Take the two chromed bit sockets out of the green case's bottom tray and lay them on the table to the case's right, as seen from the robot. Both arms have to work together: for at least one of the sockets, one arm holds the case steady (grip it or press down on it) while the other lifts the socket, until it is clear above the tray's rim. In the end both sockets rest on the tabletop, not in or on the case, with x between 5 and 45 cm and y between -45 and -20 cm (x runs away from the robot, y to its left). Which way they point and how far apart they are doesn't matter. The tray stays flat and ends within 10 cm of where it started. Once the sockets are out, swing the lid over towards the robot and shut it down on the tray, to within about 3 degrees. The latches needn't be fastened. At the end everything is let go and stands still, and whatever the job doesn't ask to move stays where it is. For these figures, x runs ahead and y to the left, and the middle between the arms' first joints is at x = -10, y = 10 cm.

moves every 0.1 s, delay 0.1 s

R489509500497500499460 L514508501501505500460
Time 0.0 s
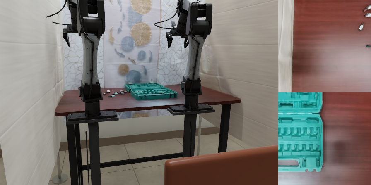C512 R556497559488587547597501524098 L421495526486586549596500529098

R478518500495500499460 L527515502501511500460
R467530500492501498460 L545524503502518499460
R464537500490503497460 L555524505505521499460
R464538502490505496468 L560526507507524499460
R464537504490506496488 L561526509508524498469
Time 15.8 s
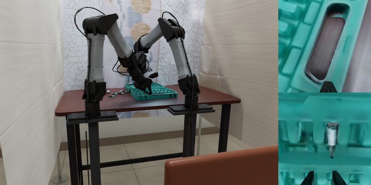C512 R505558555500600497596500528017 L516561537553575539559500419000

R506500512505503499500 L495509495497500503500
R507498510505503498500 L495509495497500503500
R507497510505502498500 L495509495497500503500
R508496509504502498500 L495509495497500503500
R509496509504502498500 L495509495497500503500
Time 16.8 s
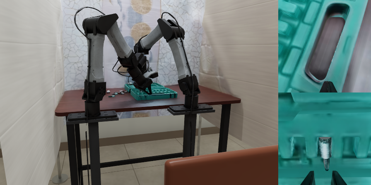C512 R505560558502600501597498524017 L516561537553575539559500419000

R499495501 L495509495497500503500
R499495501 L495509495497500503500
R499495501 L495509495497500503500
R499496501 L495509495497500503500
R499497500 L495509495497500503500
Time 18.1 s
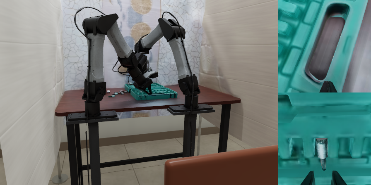C512 R506559559501600503597498523017 L516561537553575539559500419000

R500514499 L495509495497500503500
R500515499 L495509495497500503500
R500516499 L495509495497500503500
R500516499 L495509495497500503500
R500515498 L495509495497500503500
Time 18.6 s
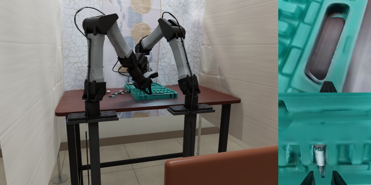C512 R506561559500600504597499523017 L516561537553575539559500419000

R500513498 L495509495497500503500
R500512498 L495509495497500503500
R501511498497500498500 L495509495497500503500
R501511497497500498500 L495509495497500503500
R501511497497500498500 L495509495497500503500
R501511497497500498500 L495509495497500503500
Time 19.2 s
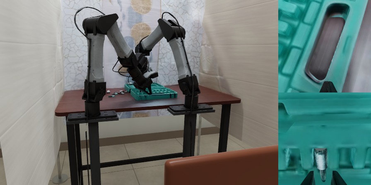C512 R506562559500600504597499523017 L516561537553575539559500419000

R501509498 L495509495497500503500
R500505499 L495509495497500503500
L495509495497500503500
L495509495497500503500
L495509495497500503500
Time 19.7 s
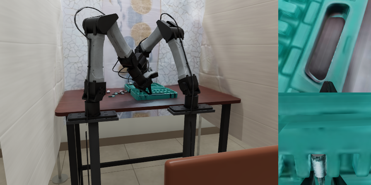C512 R506564559502600502597498523017 L516561537553575539559500419000

L495509495497500503500
R499499500500500500483 L495509495497500503500
R499499500500500500483 L495509495497500503500
R500500500500500500491 L495509495497500503500
R500499500500500500491 L495509495497500503500
R500499500500500500491 L495509495497500503500
R500496500 L495509495497500503500
R500494500 L495509495497500503500
R500485500 L495509495497500503500
R500476500 L495509495497500503500
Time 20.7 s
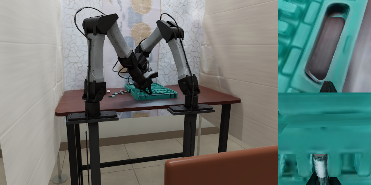C512 R506564559501600502597498523009 L516561537553575539559500419000

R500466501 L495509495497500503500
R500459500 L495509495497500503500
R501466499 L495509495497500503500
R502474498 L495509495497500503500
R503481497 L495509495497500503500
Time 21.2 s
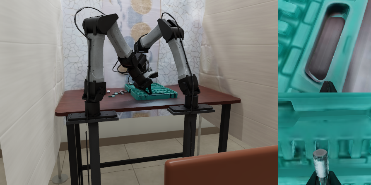C512 R505558560502600501597498523009 L516561537553575539559500419000

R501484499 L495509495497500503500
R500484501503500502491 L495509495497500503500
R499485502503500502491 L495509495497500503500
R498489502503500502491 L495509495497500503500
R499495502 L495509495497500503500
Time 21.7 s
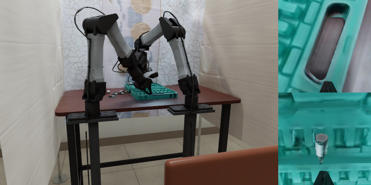C512 R506553559502600501597498523000 L516561537553575539559500419000

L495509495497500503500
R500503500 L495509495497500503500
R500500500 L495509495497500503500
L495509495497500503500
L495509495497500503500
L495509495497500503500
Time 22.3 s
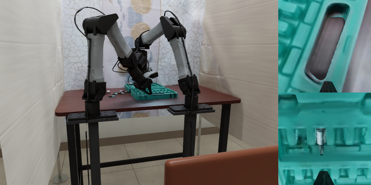C512 R506552559501600502597499523000 L516561537553575539559500419000

L495509495497500503500
L495509495497500503500
L495509495497500503500
L495509495497500503500
L495509495497500503500
R500507500500500500518 L495509495497500503500
R500511500500500500518 L495509495497500503500
R499514500500500500513 L495509495497500503500
R500517499 L495509495497500503500
R501518498 L495509495497500503500
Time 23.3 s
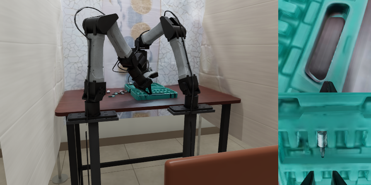C512 R505553559500600503597499523017 L516561537553575539559500419000

R501519498 L495509495497500503500
R501520498 L495509495497500503500
R501521498 L495509495497500503500
R502519498 L495509495497500503500
R502517498 L495509495497500503500
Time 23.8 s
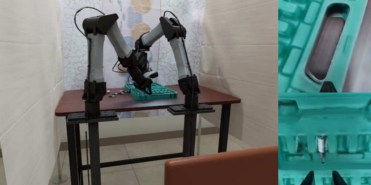C512 R505555560499600504597500523017 L516561537553575539559500419000

R502515498498500498500 L495509495497500503500
R502515497497500498500 L495509495497500503500
R503515496497500498500 L495509495497500503500
R503513496497500498500 L495509495497500503500
R502508497 L495509495497500503500
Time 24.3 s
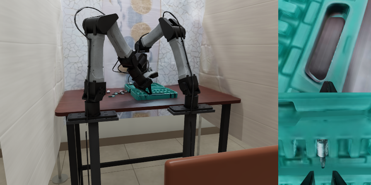C512 R506558559500600503597499523017 L516561537553575539559500419000

R499502500 L495509495497500503500
L495509495497500503500
L495509495497500503500
L495509495497500503500
L495509495497500503500
L495509495497500503500
L495509495497500503500
L495509495497500503500
L495509495497500503500
R499502500 L495509495497500503500
R498504500 L495509495497500503500
R498508500 L495509495497500503500
R499510500 L495509495497500503500
R500511499 L495509495497500503500
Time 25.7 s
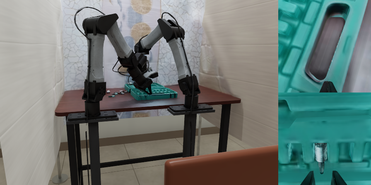C512 R506560559501600502597498523017 L516561537553575539559500419000

R501510498 L495509495497500503500
R501510498 L495509495497500503500
R501511498 L495509495497500503500
R501511498 L495509494497500503500
R501509498 L495509495497500503500
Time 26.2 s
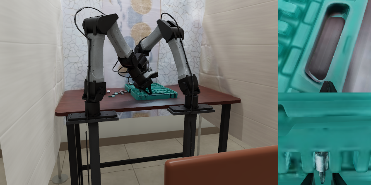C512 R505563559501600502597499523017 L516561537553575539559500419000

R501506498 L495509495497500503500
R500504499 L495509495497500503500
R501504499 L495509495497500503500
R501503499 L495509494497500503500
R501503499 L495509495497500503500
R500503498 L495509495497500503500
R500502499 L495509495497500503500
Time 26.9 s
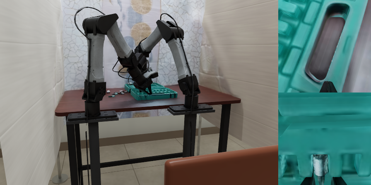C512 R506564559501600502597498523017 L516561537553575539559500419000

L495509495497500503500
L495509494497500503500
L495509495497500503500
L495509495497500503500
L495509495497500503500
R500501499 L495509495497500503500
R499501498 L495509495497500503500
R499501499 L495509495497500503500
R499501499 L495509495497500503500
R499501498 L495509495497500503500
R499501499 L495509495497500503500
R499501499 L495509495497500503500
R499501499 L495509495497500503500
R499501498 L495509495497500503500
R499501498 L495509495497500503500
R499501499 L495509495497500503500
R499501499 L495509495497500503500
R499501499 L495509495497500503500
R499501499 L495509495497500503500
R499501499 L495509495497500503500
R498501498 L495509495497500503500
R497501498 L495509495497500503500
R497501498 L495509495497500503500
R497501498 L495509495497500503500
R497501498 L495509495497500503500
R498501498 L495509495497500503500
R498501498 L495509495497500503500
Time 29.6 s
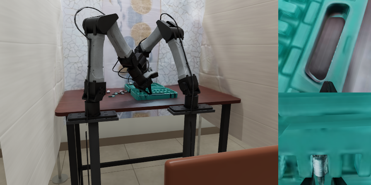C512 R506564559502600502598498522017 L516561537553575539559500419000

R498501499 L495509495497500503500
R498501499 L495509495497500503500
R498501499 L495509495497500503500
R498501499 L495509495497500503500
R498501499 L495509494497500503500
R498501499 L495509495497500503500
R498501499 L495509495497500503500
R498501499 L495509495497500503500
R498501499 L495509494497500503500
R498501499500499500482 L495509495497500503500
R498501499500499500482 L495509495497500503500
R500501499500499500495 L495509495497500503500
